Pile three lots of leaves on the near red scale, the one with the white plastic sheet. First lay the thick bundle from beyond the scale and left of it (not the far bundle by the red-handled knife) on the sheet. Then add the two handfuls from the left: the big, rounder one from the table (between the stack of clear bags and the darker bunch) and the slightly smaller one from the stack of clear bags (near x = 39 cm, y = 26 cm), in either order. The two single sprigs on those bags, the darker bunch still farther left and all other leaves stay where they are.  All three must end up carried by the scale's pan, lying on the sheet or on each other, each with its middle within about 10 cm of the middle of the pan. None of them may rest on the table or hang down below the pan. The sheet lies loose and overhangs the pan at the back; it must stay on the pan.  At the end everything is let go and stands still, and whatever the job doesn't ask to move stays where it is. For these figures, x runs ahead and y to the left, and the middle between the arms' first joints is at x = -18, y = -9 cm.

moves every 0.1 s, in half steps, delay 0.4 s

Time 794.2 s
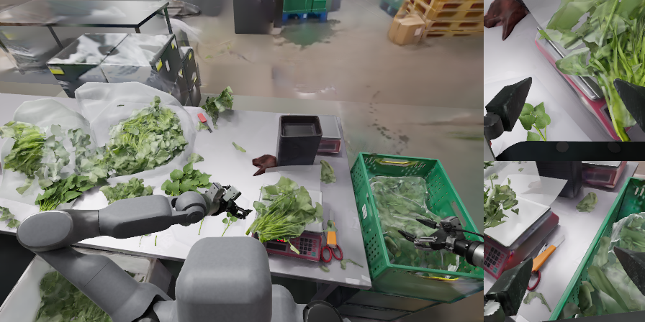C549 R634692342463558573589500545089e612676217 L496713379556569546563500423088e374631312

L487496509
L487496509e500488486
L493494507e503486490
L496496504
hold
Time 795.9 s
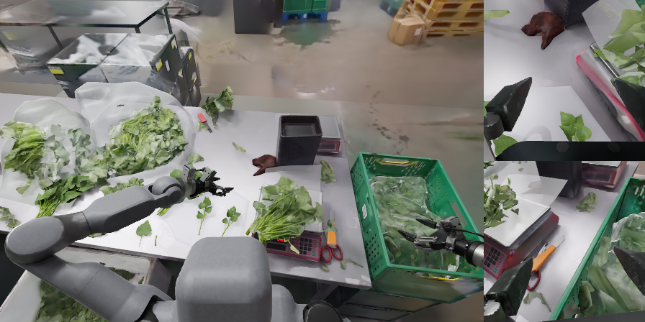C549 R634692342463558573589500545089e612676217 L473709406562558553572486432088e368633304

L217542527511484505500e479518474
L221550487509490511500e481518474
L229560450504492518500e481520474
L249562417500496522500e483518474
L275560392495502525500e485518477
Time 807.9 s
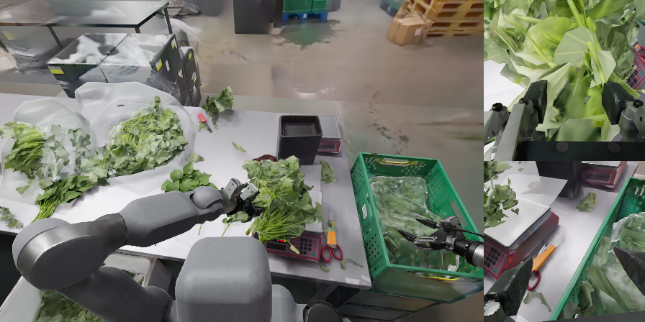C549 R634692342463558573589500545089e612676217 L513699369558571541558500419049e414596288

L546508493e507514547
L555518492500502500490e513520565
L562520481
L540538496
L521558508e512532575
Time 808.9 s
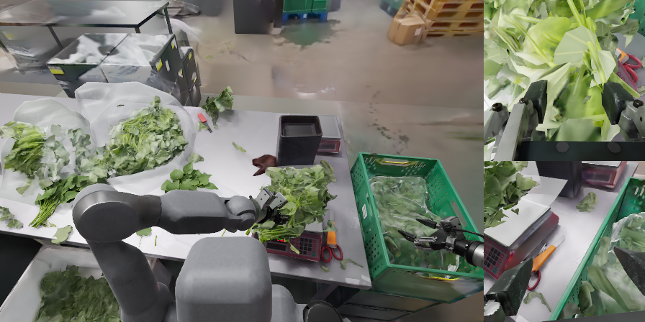C549 R634692342463558573589500545089e612676217 L536709365558571540556501417049e423602310

L502500498500502498524
L498502500500500500509
L498504500
L498504500
L498504500
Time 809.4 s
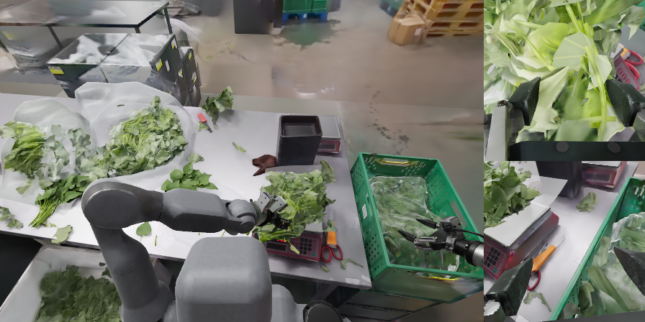C549 R634692342463558573589500545089e612676217 L537713365558571540556500417070e421606318

hold
L496474498500500500507
L496446496500500500507
L500424500502500498512e450504487
L500424500502500498509e449512496
L502454500502500498506
L504482500
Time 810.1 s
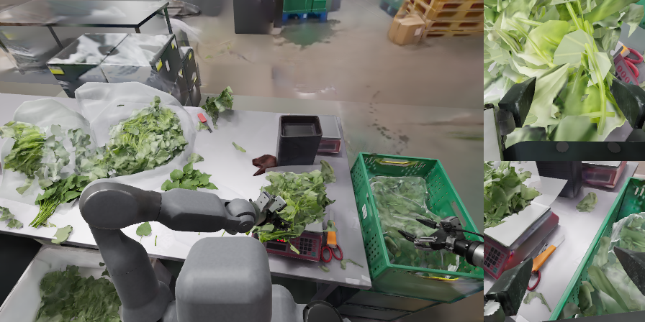C549 R634692342463558573589500545089e612676217 L536711364558572539556500417078e419607317

hold
hold
hold
hold
hold
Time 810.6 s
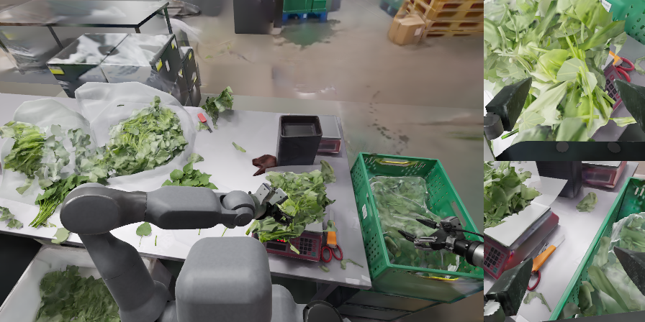C549 R634692342463558573589500545089e612676217 L535700364558571540556501417088e412607315

hold
L497498508e496502500
L487498528500496498500e490502499
L470496558501492494500e483504496
L451496588503488492500e475504493
L430498610503484492500e471504489
L407498625505482491500e466506488
L380502636507480491500e460508484
L356508637507478491500e458510483
L333518631505478493500e456510483
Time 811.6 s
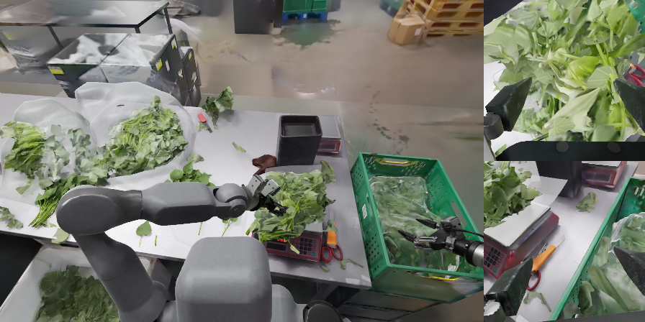C549 R634692342463558573589500545089e612676217 L529699377559568544560500420088e408608314

L312528619506478495500e456512481
L294538603504480500500e454514481
L283550578502482502500e453516479
L279558555500484504500e455518479
L279570524499486506500e455518479
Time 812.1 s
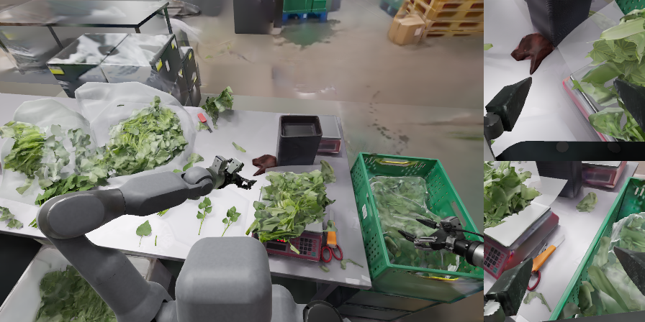C549 R634692342463558573589500545089e612676217 L496700409555561557572499431088e398610310

L287574499495488507500e457518479
L302580476491490507500e462518480
L320578460491492507500e466518482
L341578447491496505500e470518483
L367570442491496505500e474516487
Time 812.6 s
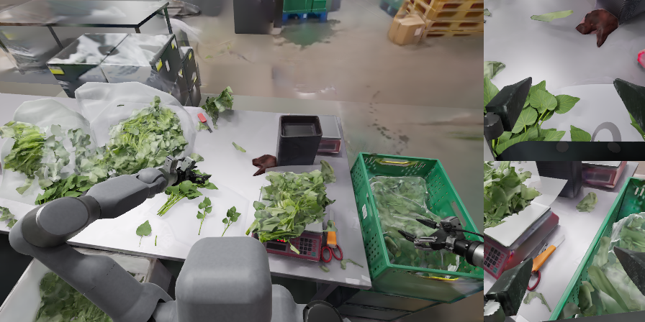C549 R634692342463558573589500545089e612676217 L443714422547562564580502440088e387614305

L395558445491496505500e479514488
L429542456492498503500e485510492
L457524473e492506497
L481510488e496504498
L496504496
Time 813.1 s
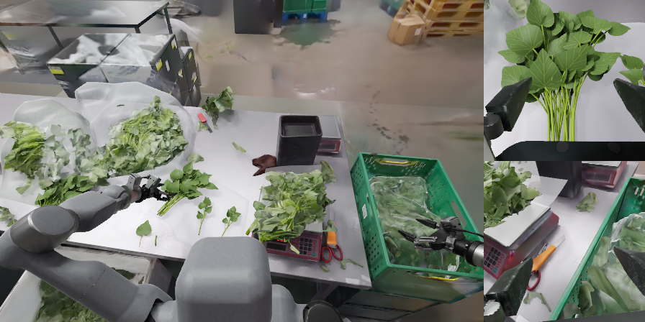C549 R634692342463558573589500545089e612676217 L404733411541569560582502443088e380618301

hold
hold
hold
L509528509
L519554522
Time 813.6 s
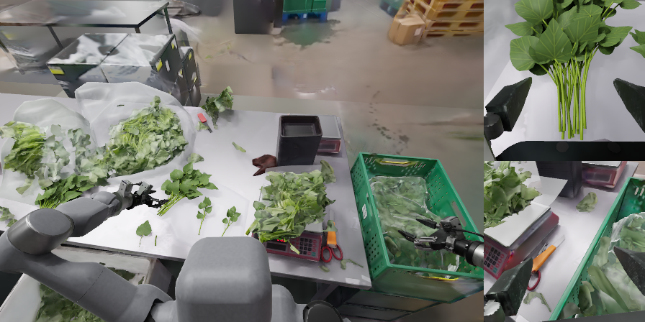C549 R634692342463558573589500545089e612676217 L396737406539571559582501443088e378620300

L518558518
L518556520
L519560526
L516552518
L509540509
L505536508
L504538504
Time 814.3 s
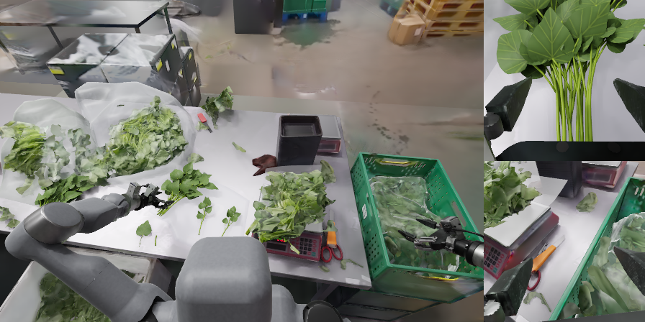C549 R634692342463558573589500545089e612676217 L400748411539571559582501443088e377625308

L502536504
L500520502498500500460
L500508500498500500460
L500500500500500500460
L502500500500502500460
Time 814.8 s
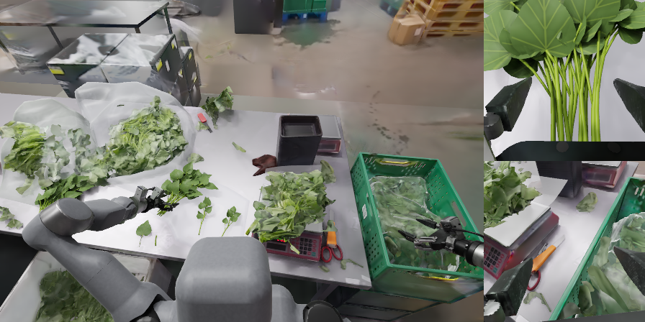C549 R634692342463558573589500545089e612676217 L402758414540571559582501443088e377632316

L500502498500502500460
L500502498500500500460
L502502498500500500460
L502502498500500498460
L500486498
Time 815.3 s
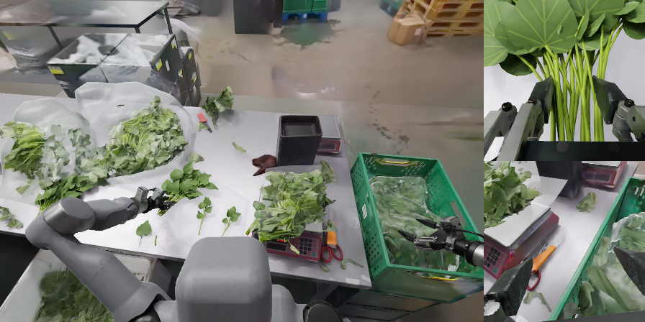C549 R634692342463558573589500545089e612676217 L402760414540571558582501443041e376633317

L500472498
L500444502
L500426504
L508414497502502500490
L515414488504504500490
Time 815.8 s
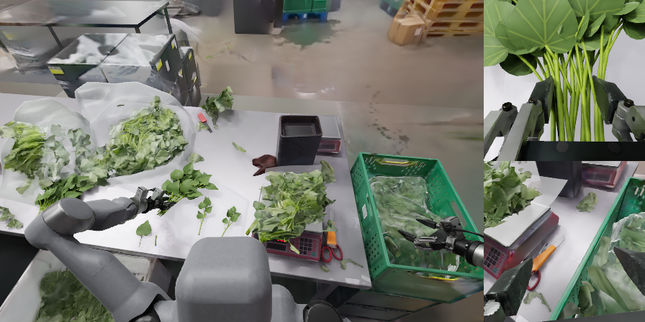C549 R634692342463558573589500545089e612676217 L402760414540571558582500443041e376633317

L520412482504506500490
L521412475504506498490
L523412475504506498490
L523412475504506498490
L515446488
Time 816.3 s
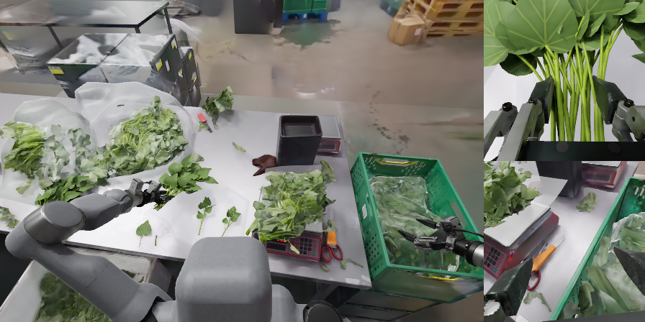C549 R634692342463558573589500545089e612676217 L404743412541571557581500441041e378623308

L502478498
hold
hold
hold
hold
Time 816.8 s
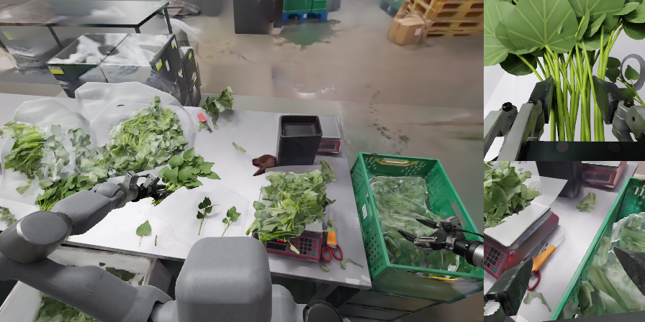C549 R634692342463558573589500545089e612676217 L409724406546569557578500437041e381614295

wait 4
L533470492502504500490
L566440483502506500490
L590426478502510500490
L592430476502510500490
L582448477502508500490
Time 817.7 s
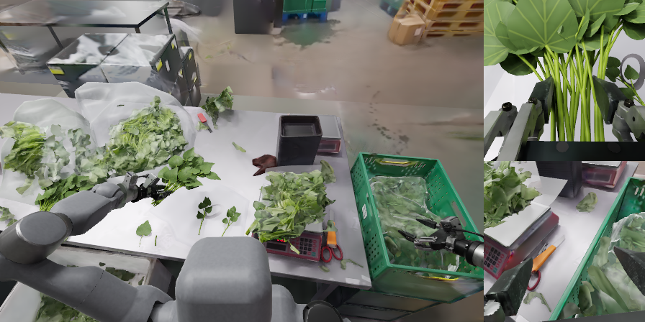C549 R634692342463558573589500545089e612676217 L410723406546569556578500437041e382613293

L572460480502508500490
L566470481500506500490
L541480489
L543480487502506502490
L555476484500506500490
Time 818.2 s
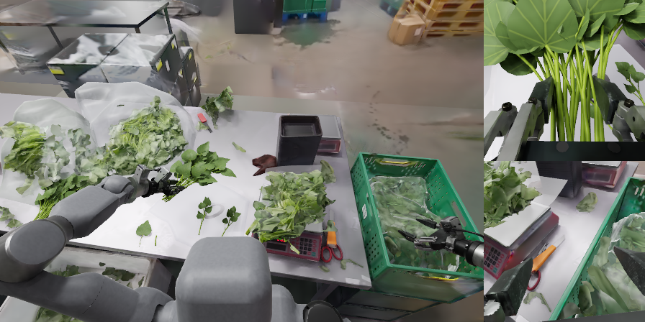C549 R634692342463558573589500545089e612676217 L429708401550568554574500433041e389606285

L570468480500508500490
L543482489
L543484489
L555480486502504500490
L572474480502508500490
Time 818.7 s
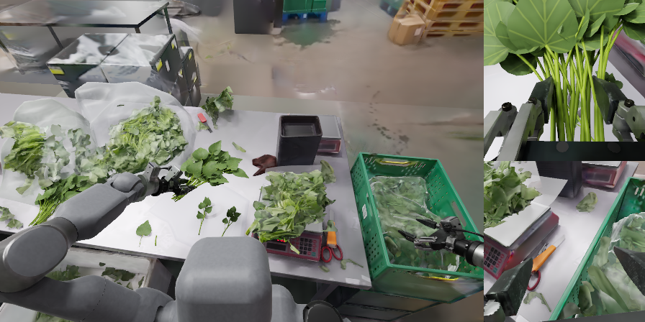C549 R634692342463558573589500545089e612676217 L443702397552568552571500429041e394602282

L543486487
L543488487502504502490
L557486484502504500490
L574482478502506500490
L543490487
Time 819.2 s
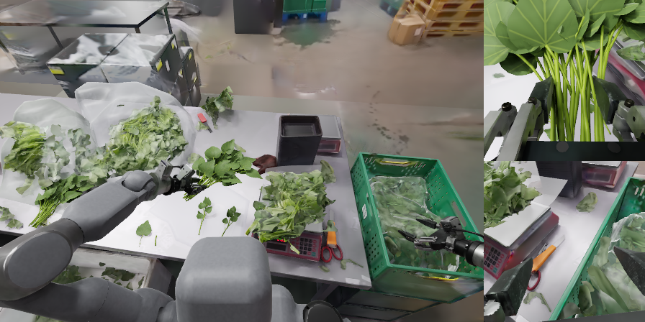C549 R634692342463558573589500545089e612676217 L456696393554567551568500427041e398600279

L545494487500504502490
L559494485500504500490
L574492478502506500490
L545498485
L547500485
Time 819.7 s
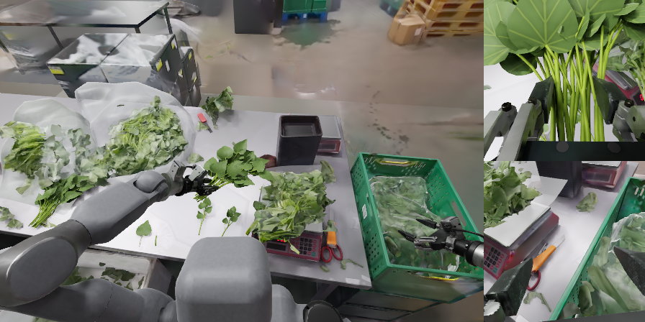C549 R634692342463558573589500545089e612676217 L468693390556566550566500425041e402598278

L559496487500502500490
L574498478500506500490e506500515
L545502487e488506515
L549504485
L561502485502502500490
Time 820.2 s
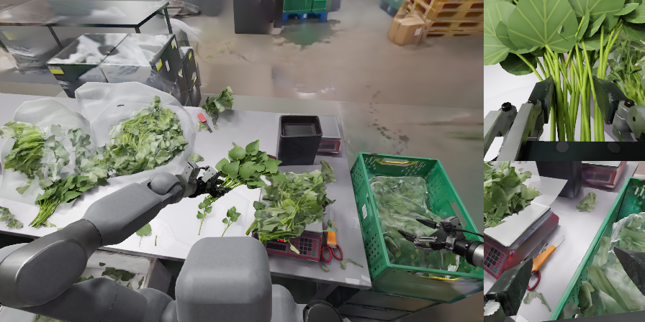C549 R634692342463558573589500545089e612676217 L482691386557566549565500424041e407596278

L576504477
L545504485e485508524
L545504485500504500490e475512533
L563500483500504496490
L578500477
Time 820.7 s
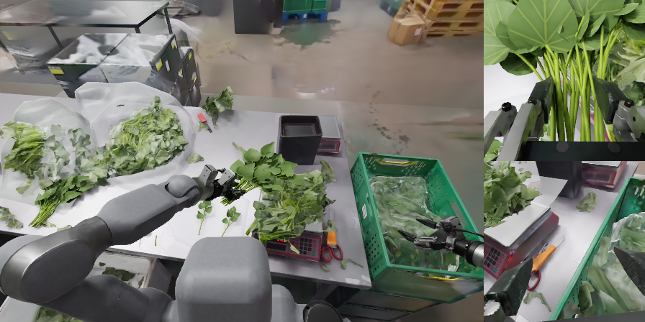C549 R634692342463558573589500545089e612676217 L496691383558565549564500423041e410596281

L547500489e492508533
L547500489502504500490e483514542
L563500485
L578500477502504498490
L547498489e492514541
